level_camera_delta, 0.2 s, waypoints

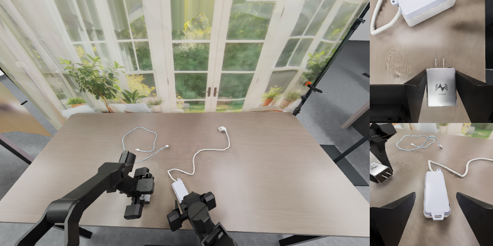R 8 644 215, -38 52 77, 90 0 44, 72. L -152 661 227, 40 92 1, 1 1 -100, 38. Camera 693, 1 70 72, 100 -1 0

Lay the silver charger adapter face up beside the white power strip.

R500500500500500500499 L499504501500503500487
